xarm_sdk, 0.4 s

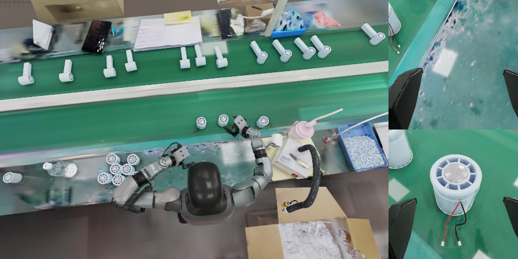R 382 -181 58, 63 57 -52, 67 -74 0, 78. L 197 58 147, 27 -72 -64, -92 -39 4, 72. Camera 25 45 1111, 30 -2 -95, -8 -100 0
right.set_servo_cartesian([381.6, -180.6, 57.5, 179.7, -58.4, 42.4])
right.set_gripper_position(806)
left.set_servo_cartesian([196.5, 58.5, 147.0, 176.4, -50.2, -64.5])
left.set_gripper_position(747)

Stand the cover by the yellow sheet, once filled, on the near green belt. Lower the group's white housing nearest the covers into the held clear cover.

right.set_servo_cartesian([375.2, -186.8, 72.0, 181.0, -59.3, 40.7])
right.set_gripper_position(816)
left.set_servo_cartesian([196.8, 58.4, 147.2, 176.6, -50.3, -64.6])
